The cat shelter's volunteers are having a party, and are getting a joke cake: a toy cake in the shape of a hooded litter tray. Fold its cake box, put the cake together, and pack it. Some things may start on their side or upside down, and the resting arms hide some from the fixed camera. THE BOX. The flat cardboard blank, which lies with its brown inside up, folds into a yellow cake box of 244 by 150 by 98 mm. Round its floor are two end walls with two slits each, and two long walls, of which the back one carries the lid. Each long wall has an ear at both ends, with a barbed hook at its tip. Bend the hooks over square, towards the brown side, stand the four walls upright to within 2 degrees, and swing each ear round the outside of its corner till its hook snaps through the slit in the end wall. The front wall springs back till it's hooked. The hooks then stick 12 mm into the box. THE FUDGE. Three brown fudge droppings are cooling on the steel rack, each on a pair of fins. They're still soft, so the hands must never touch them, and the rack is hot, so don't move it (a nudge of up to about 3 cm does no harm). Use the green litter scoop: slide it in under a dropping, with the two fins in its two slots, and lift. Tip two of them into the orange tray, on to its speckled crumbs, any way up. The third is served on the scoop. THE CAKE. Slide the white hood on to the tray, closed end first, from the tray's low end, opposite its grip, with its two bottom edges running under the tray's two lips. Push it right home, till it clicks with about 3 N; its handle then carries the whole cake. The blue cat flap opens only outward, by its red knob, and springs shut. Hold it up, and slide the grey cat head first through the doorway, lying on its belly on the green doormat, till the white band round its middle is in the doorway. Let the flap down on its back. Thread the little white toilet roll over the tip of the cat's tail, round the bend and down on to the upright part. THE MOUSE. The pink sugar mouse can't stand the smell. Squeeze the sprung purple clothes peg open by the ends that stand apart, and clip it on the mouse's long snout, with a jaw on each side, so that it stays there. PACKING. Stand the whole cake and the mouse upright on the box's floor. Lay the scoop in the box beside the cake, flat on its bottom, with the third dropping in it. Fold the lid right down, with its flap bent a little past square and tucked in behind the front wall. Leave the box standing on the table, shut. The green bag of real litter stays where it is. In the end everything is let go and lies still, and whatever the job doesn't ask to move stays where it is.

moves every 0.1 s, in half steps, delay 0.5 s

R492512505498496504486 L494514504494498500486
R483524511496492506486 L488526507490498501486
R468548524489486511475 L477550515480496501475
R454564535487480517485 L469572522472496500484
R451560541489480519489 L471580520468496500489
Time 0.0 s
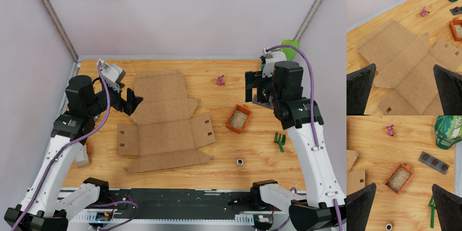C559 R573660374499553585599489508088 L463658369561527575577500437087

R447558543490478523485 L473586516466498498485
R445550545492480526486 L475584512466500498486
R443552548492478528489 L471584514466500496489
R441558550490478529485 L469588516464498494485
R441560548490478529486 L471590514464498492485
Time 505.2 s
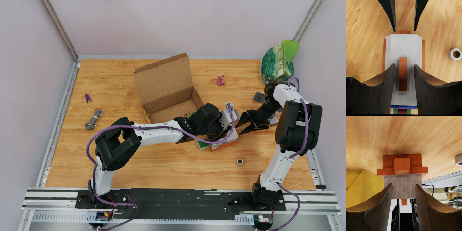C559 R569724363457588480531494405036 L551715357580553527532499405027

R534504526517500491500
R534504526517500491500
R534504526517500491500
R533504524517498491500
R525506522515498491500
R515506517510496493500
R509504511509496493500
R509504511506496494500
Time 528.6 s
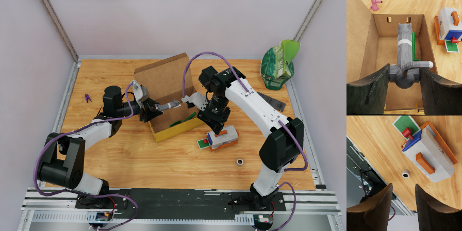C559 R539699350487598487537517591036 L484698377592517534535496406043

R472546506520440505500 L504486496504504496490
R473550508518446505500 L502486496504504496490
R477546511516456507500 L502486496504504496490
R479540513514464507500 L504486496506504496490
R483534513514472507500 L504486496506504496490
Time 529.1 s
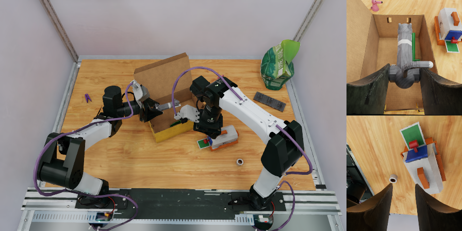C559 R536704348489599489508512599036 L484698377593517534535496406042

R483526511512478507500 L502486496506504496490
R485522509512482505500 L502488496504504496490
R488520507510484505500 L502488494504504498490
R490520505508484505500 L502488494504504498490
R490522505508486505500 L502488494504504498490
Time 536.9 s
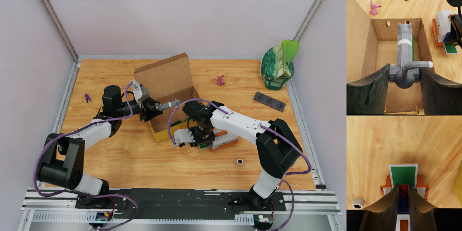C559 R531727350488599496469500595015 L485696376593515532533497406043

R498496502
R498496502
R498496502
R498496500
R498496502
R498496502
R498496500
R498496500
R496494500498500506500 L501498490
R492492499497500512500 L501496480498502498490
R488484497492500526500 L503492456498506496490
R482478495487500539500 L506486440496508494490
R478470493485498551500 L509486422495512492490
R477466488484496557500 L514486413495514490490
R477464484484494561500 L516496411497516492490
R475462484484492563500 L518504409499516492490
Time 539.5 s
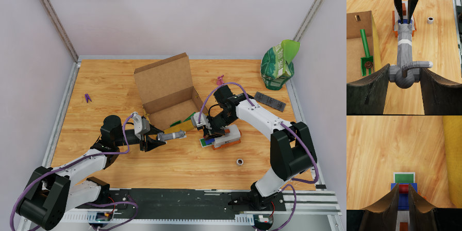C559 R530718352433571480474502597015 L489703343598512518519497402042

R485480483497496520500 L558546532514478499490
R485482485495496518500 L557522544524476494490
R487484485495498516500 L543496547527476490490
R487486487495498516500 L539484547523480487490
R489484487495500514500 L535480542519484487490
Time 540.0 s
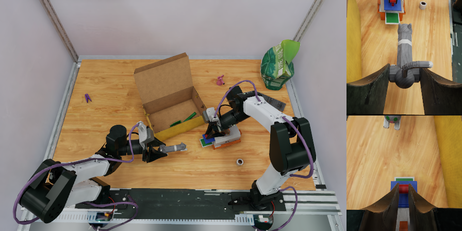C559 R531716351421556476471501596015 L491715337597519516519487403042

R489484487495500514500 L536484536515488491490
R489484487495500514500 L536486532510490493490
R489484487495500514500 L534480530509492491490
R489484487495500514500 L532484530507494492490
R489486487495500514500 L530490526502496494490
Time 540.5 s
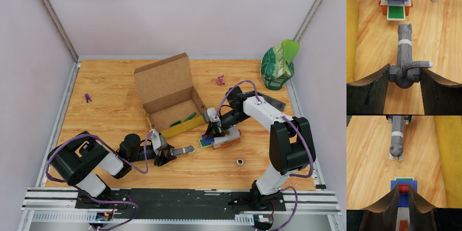C559 R530715351420555475470500595015 L499724339595520524526494404042

R491488489497498510500 L525490524502496494490
R495492492497500508500 L525490520502496494490
R496492494 L523494518
R498494494 L521494517
R498494496 L519492517
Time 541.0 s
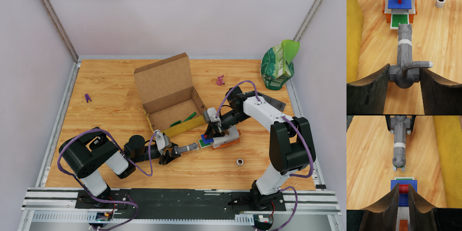C559 R530714350418552474470500595015 L504724341594518528529498404043

R500496496 L515490517500498494490
R500496496 L513490515
R500496496 L513492515
R498496496 L513492515
R498496496 L513492515
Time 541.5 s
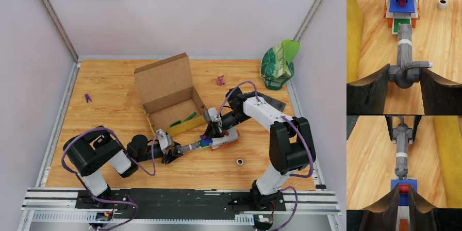C559 R529714350417550474470500595015 L506724342594518528529499404042

R500496496 L513492515
R500496498 L513490517
R500496496 L513490515
R500496496 L511492513
R500496496 L507494510
R500496498 L507494509
R500496498 L507496509
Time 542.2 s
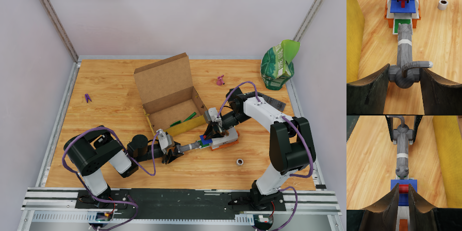C559 R529714350417549474470500595015 L506724342594517529529499404042

R500496498 L507496509
R500496498 L507496509
R500496498 L507496509
R500496498 L507496509
R500496498 L507494509
L507496509
L507496509
L507496509
L507494509
L507494509
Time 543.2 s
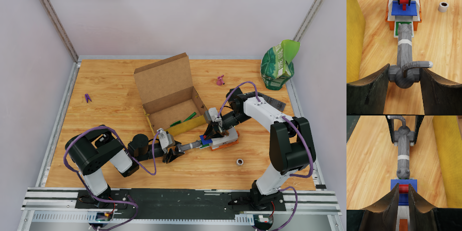C559 R529714349417549474470500595015 L507724343594516529529499404043

L505496508
L504496506
L504498506
L504498506
L504498506
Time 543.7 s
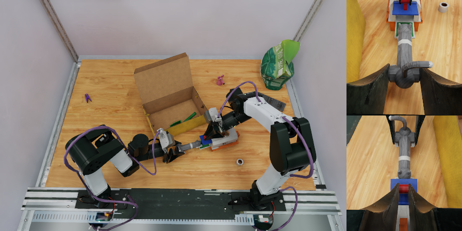C559 R529713349417549474470501595015 L507724343594516529529499404043

L504496506
L504496506
L504496506
L502498506
L502498504
L502498504
L502498504
L502498504
L502498504
L504498506
L506500506
L512500507
L516502505
L520502505
L522504503
L516504503
L516504505
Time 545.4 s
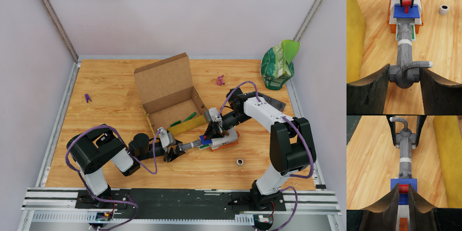C559 R529713349417549474470501595015 L508724344594515529530498405043

L516502505
L514500503
L512500501
L508500501
L508500501
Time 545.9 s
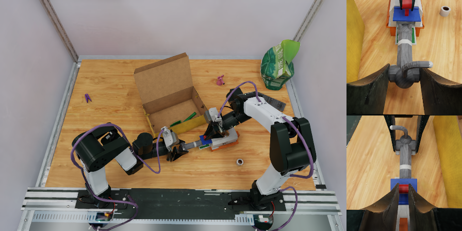C559 R529713349417549474470501595015 L511725345594516529530498405043

L506500500
hold
hold
hold
hold
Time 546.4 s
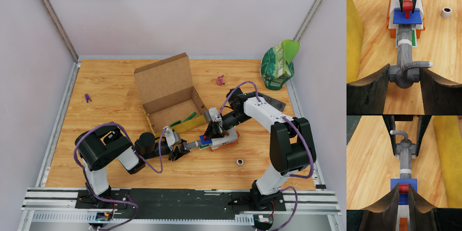C559 R529713349417549474470501595015 L513725346594515529530498405043

L504500498
L506502498
L512504501
L516506501
L522506505
L524504506
L527502510
L529502510
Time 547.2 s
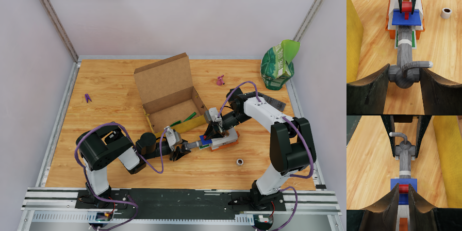C559 R529713349417549474470501595015 L514725345594515529530498405043

L531502512
L529508512
L527512510496498504490
L525512510496498506490
L518514505496498506490
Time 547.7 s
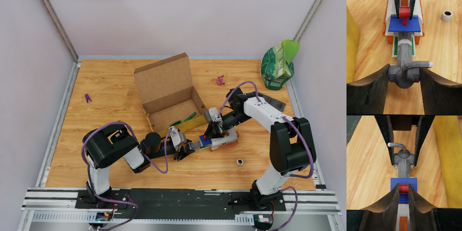C559 R529713349417549474470501595015 L519725347595514529529499404043

L514516505496498506490
L512516505496500506490
L514516505496500506490
L510514505496500506490
L508514501496500506490
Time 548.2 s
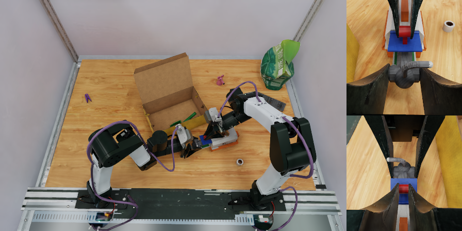C559 R529713349417549474470500595015 L525724349595512529529500404043

L506516500496500506490
L504516500496500506490
L502516500496500506490
L498516498496498506490
L498516498496498506490
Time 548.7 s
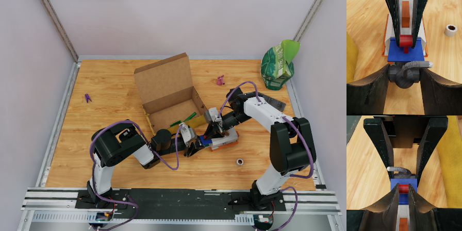C559 R529713349417549474470500595015 L528724350595512529530499404043

L498514498496500506490
L496514498496500506490
L496514500496500506490
L496514500496500506490
L496514500496500506490
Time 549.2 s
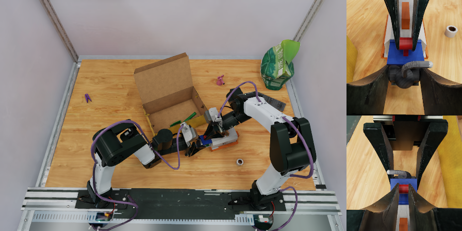C559 R529713349417549474470500595015 L529724350595512529530499405043

L496512500496500506490
L496512500496500506490
L496512500496500506490
L496510500
L498510500
L498508500
L498508500
L496508500
L496510500
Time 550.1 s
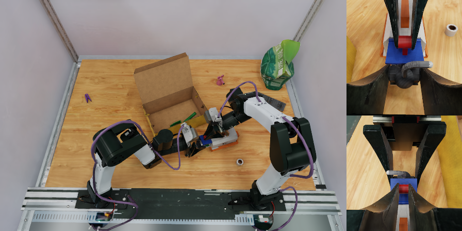C559 R529713349417549474470500595015 L529725350595513529530499405043

L496508500
L496508500
L496508500
L496508500
L496508500
L496506500
L494502500
L490500497
L490500497
L488500497
L488500497
L488500499
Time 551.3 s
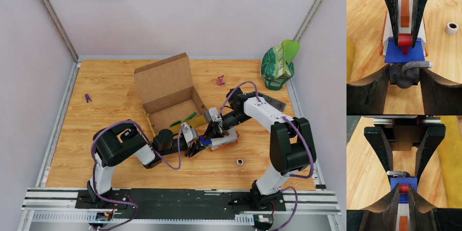C559 R529713349417549474470500595015 L529726350595514529530498405043

L490500497
L490500497
L490500497
L488500499
L488500499
L490500497
L490500495
L492500495
L490500495
L490500495
L490500495
L490500495
L490500495
L490498495
L490498495
L488496495
L486494495
L484494495
L484494493
L486494493
L486492493
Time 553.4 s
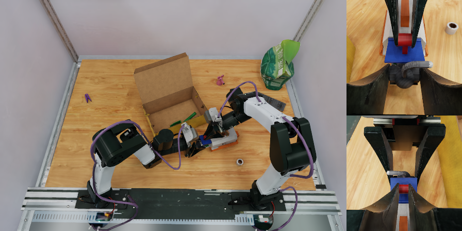C559 R529713349417549474470500595015 L529726350594515529530498405043

L488494495
L488494495
L490494495
L490494495
L490494497
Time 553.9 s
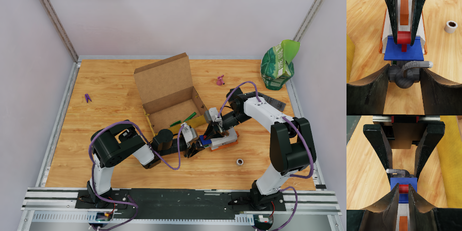C559 R529713349417549474470500595015 L528726349594516529530498405043

L490494497
L490494495
L490494497
L490494497
L490494495
L490494495
L490494497
L490494495
L490492497
L490494497
L494496498
L500500498
L500500500
L500500500502500498516
L498500502502500498516
L498500502502500498516
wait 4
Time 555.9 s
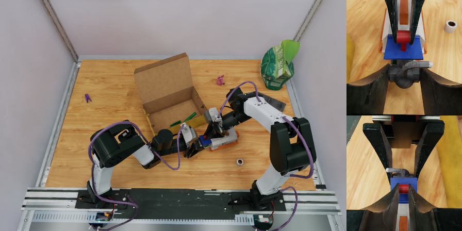C559 R529713349417549474470500595015 L528726349594516529530498405049

hold
L498506498
L498508498
L498506498
L498506498
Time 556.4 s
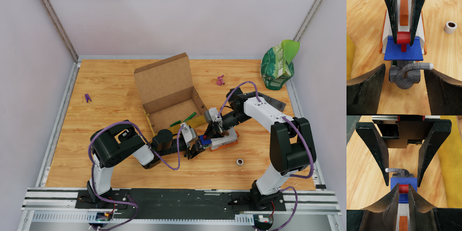C559 R529713349417549474470500595015 L528725349594515529530498405057

L498504498
L498504498
L498504498
L498504498
L498504498
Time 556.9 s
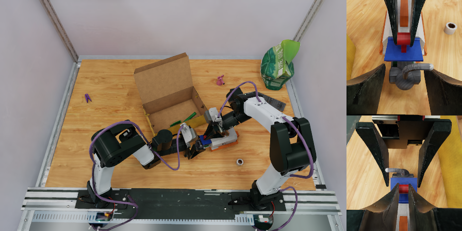C559 R529713349417549474470500595015 L528725349595514529530498405057

L498504498
L498504498
L498504498
L498504498
L490502495
L480500493
L463492488
L455480487
L462464494504500494500
R498502498500500496500 L470450496507500490500
R498504498502500494500 L478448497509500491500
R498504498503500492500 L476458494507502492500
R498504498503500492500 L480462497507502492500
R494510498505500482500 L488468501506502494500
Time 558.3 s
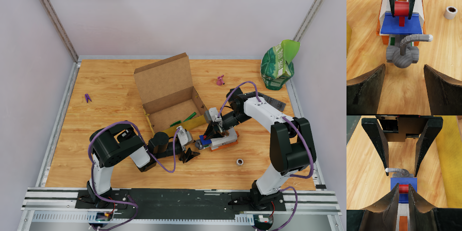C559 R529713349417549474470500595015 L521730346594521529530496405057

R490516495508498474500 L496472502506500494500
R490522495510498467500 L502472504506500494500
R492524497510500463500 L502472504506500494500
R496522502510504467500 L502474504506500494500
R498520504508504472500 L502474504506500494500
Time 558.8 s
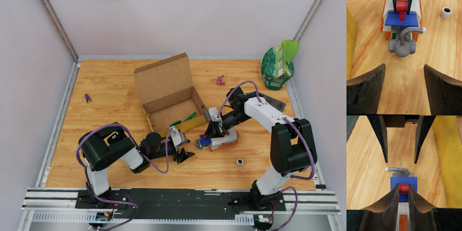C559 R529713350418551475471500596015 L517726345594519529530496405057

R502514506505506480500 L502474504506500494500
R503510508503506488500 L502474504506500494500
R504508506503504492517 L502474504506500494500
R502506506502502494517 L502476504506500494500
R500504504502502494514 L502482502504500496500
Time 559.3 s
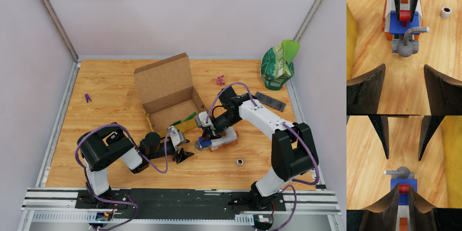C559 R527715348428565476468500595015 L516726345594518529530496405057

R500504504 L500492502
R500504504
R498504504
R498502504
R498502504
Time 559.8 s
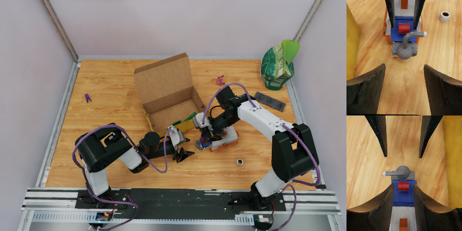C559 R528716348431569477470501595031 L517723345594516529530497405057

R498502504
R498502504
R498502504
R498502504
R496500504
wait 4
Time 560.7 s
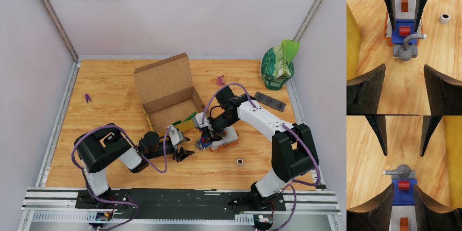C559 R528717348432570478470502596031 L517723345594515529530498405057

hold
R504490502
R508480503
R516464503
R522454501
R526456496
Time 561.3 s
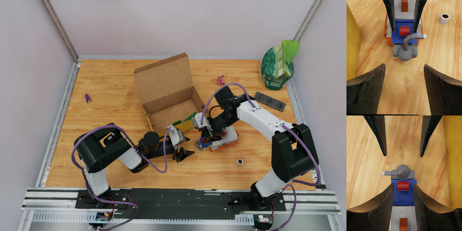C559 R528717349433571478471502596031 L517723345594515529530498405057

R530462494
R531476492494504496500
R528486494494508494500
R532484506495520488500 L501494486498502502500
R537480520497532482500 L500486472494502504500
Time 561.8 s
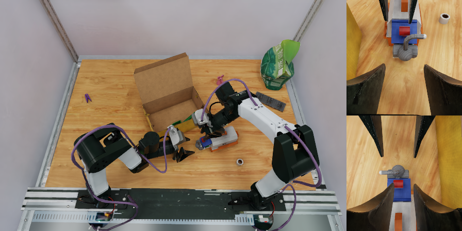C559 R527711351432570480470498596031 L517723345594515529530498405057

R542476529497540478500 L502476444490506507496
R544478531497544478500 L503476424483506513500
R540484529497542482500 L505490418479508517500
R540486529495544482500 L511512417476506527494
R538486533497546484500 L519534421474506536494
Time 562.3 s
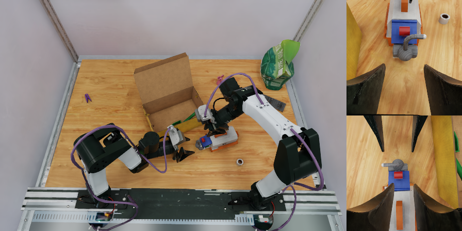C559 R531706353433573485476498597031 L516721345594515529530498405057

R534484534501542486500 L522542431476504536495
R536482538503544488500 L549526453480498535500
R537480541505546490500 L566516474484492533500
R533482540505542492500 L567512486486488529500
R531482540507542492500 L574524501490486529500
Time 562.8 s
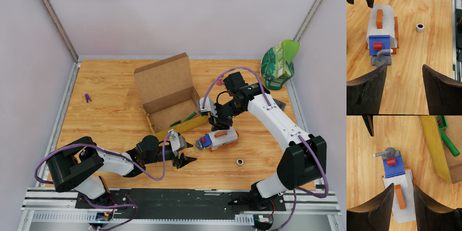C559 R536701357440580498498500600031 L519713330596519520521495402049

R531482540508542495500 L571542511490482531500
R531482540508542495500 L575544519494482530500
R533478542510544497500 L583542517496484524500
R533478544510544497500 L583544517501488520500
R533478544510544499500 L585548518501490518500
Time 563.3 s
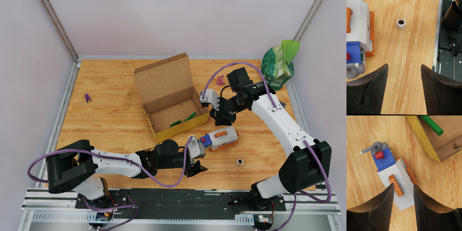C559 R540697361446583513520498598031 L531711323593532516520492402049

R533476546512546499500 L585556516503492518500
R533474548512548501500 L585560514505494516500
R531476546512544501500 L576556509505496514500
R535472550516550503500 L562554504505498514500
R539470555518554505500 L550548503505498512500
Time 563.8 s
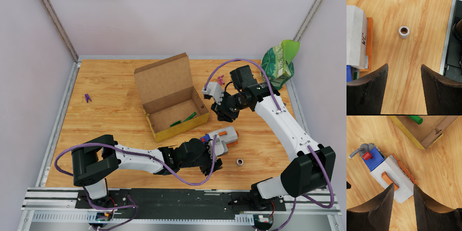C559 R543695365452584525538495592031 L545715326588542521526494404049

R540466557519558509500 L536534500505498510500
R544464559519562511500 L524526498503498508500
R544468559519562511500 L512522495502498506500
R544470557521562513500 L510518495502498506500
R542470557523562516500 L510518495
